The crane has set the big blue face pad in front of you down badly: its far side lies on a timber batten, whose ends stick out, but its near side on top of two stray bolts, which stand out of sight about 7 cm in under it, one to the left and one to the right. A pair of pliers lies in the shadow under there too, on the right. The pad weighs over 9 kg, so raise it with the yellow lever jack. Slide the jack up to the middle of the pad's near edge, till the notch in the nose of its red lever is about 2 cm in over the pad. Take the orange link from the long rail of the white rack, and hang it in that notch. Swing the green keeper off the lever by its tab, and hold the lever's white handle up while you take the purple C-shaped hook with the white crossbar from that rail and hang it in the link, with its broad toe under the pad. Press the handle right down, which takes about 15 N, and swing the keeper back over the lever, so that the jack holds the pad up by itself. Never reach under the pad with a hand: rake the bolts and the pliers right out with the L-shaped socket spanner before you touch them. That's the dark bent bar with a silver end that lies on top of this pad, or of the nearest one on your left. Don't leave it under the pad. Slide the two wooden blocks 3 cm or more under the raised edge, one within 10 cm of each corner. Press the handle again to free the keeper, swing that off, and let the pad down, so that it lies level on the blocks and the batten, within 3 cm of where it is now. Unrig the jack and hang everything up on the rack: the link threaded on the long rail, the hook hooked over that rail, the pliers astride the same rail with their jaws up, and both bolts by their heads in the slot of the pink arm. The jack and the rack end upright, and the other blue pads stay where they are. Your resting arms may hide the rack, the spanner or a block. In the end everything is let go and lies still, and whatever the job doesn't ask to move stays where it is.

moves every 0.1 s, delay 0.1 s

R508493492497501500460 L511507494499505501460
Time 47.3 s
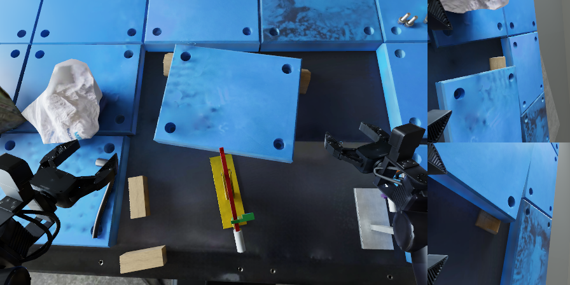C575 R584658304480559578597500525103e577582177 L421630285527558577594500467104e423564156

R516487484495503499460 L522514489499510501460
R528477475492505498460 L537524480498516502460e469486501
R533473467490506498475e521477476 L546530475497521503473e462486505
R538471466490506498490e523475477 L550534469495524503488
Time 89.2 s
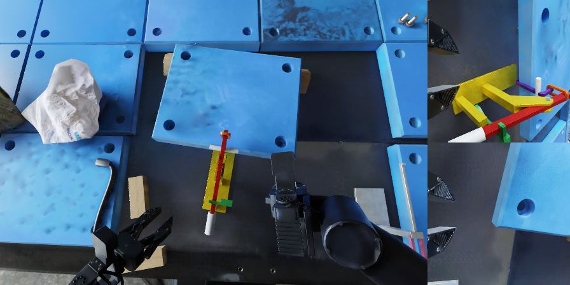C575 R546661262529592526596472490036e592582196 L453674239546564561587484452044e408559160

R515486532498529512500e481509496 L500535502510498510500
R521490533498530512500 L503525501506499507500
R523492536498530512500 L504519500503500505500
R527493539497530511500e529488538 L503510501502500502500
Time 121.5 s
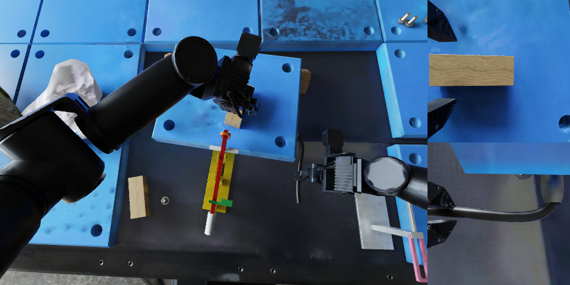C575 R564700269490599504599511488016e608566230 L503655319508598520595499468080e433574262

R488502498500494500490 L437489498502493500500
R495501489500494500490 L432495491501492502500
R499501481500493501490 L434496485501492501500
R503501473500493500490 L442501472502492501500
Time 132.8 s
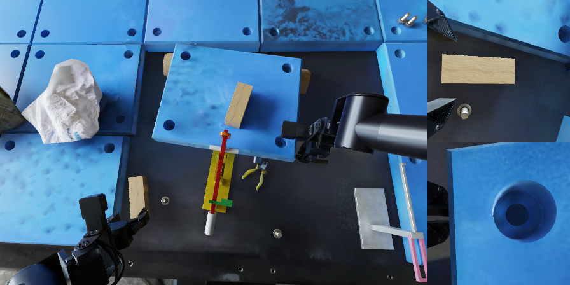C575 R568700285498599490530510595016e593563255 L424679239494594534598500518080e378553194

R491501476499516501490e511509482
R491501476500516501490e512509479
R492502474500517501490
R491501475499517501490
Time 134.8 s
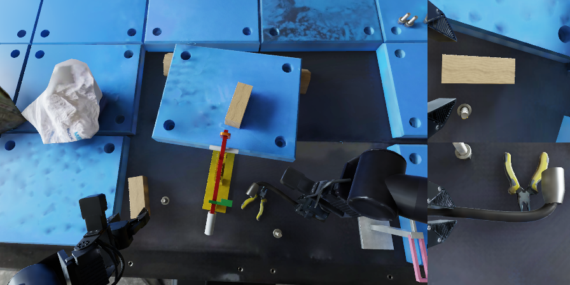C575 R560693244495599490554511584016e610562232 L424679239494594534598500518080e378553194

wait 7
R499482500500502500490
R498465500500504500490
R494450505501514502490
R491442509502523503490
R491449523502527503490
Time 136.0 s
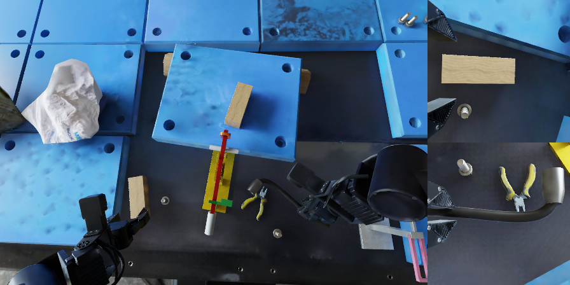C575 R558677243492599490566512574016e616557230 L424679239494594534598500518080e378553194

R489459535501529502490
R489478550502526500490e498503501
R491493555502522500490e490514508
R490501554501520500490
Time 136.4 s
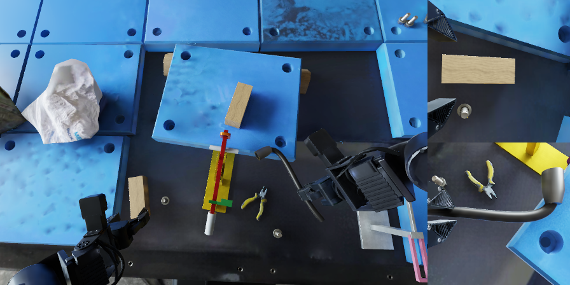C575 R554664258488599496589513544016e618553228 L424679239494594534598500518080e378553194

R489503553500518500490
R489503556501518500490
R489502557501519499490
R490502556501518499490
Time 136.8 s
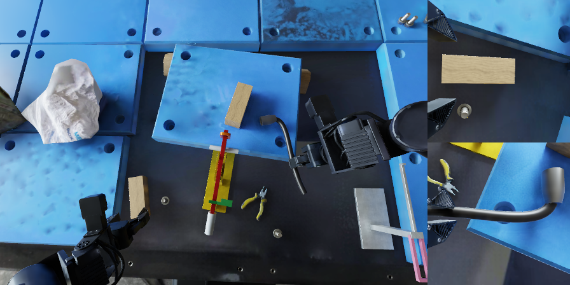C575 R551665278488599499598512517016e611559235 L424679239494594534598500518080e378553194

R488502556501518500490
R489502556501518500490
R489502554501518500490e469516520
R491506538501512500490e474513514
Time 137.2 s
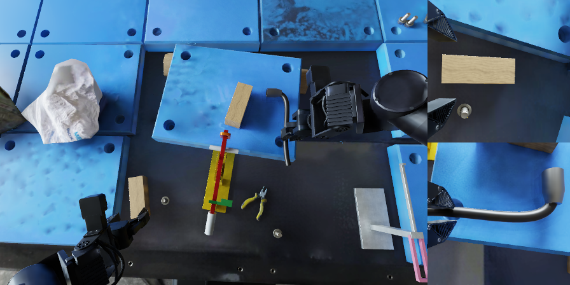C575 R547667300490599502599510491016e602565243 L424679239494594534598500518080e378553194

R492510521500506501490
R497512509
R498510507
R498505504
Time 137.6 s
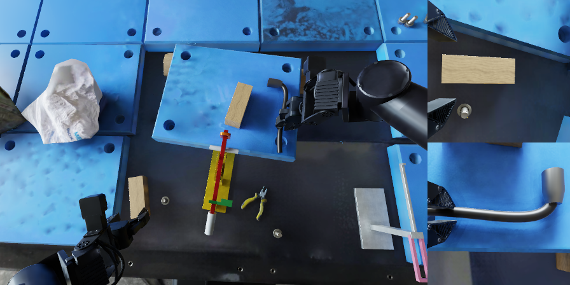C575 R546672308490599503598511483016e594568248 L424679239494594534598500518080e378553194

R498501501
R498499502
R498499502
R498499502
R498498502
R498498502
R499499501
R499499501
R499499501
R499499501
R499499501
R499499501
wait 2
R499499501500500500528
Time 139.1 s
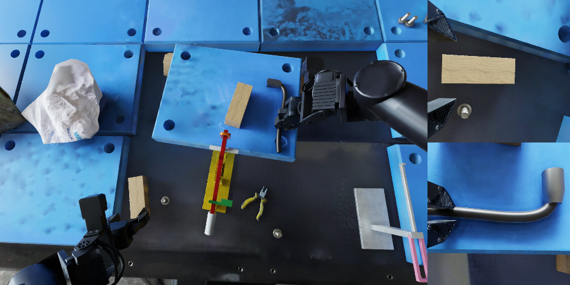C575 R545673308490599503598511483016e593569248 L424679239494594534598500518080e378553194

R499499501500500500528
R500500500500500500522
R502501497500500500508
R506488495
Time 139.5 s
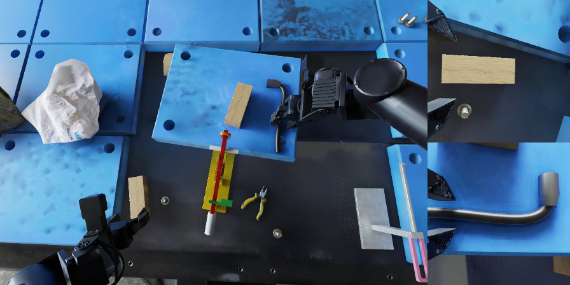C575 R544671310489599504598511483041e594568248 L424679239494594534598500518080e378553194

R511475494
R511471480499503499500
R508473465498506498500
R501485448496508498500
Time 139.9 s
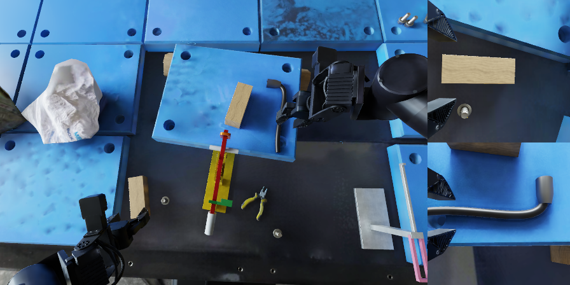C575 R547659303490599504597510479042e602566241 L424679239494594534598500518080e378553194

R495494441496510498500
R488505436496510499500
R484511436496510499500
R483515438495510498500e498514463
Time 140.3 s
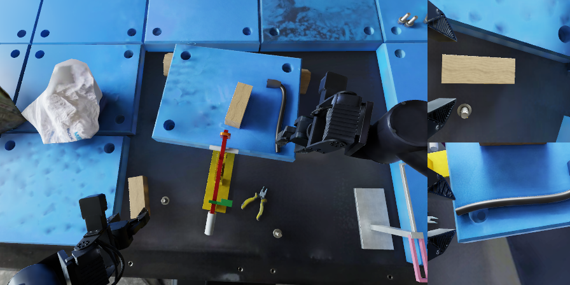C575 R543657285493600503593508465042e608567228 L424679239494594534598500518080e378553194

R481518438495510498500
R481524443495510499500
R482529446495509499500
R489537462496509499500
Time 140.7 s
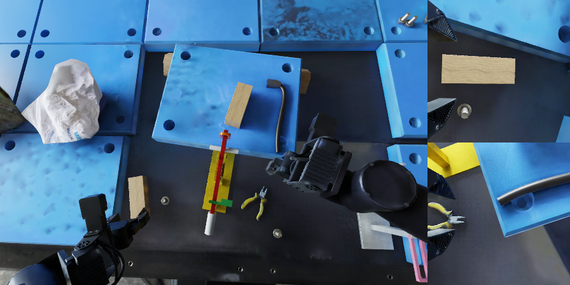C575 R536666263496600500586504449042e604574215 L424679239494594534598500518080e378553194

R492543473496508499500
R500540486496506498500
R500534490497504499500
R502524495498502499500
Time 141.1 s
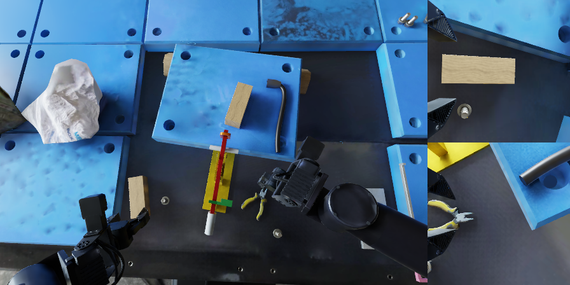C575 R533680258496600497581502442042e599579212 L424679239494594534598500518080e378553194

R502516495
R501508496
R501504495
R501502495
